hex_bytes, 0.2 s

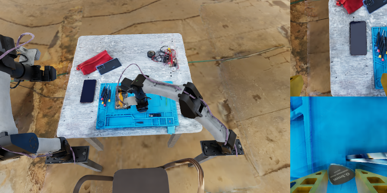R -17 859 420, 3 100 -1, -19 2 98, 32. L -445 566 425, 0 87 49, 100 -2 4, 94. Camera 876, 0 87 49, 100 0 0

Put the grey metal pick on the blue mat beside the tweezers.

8008008008057F9803B1C800800800800800800000
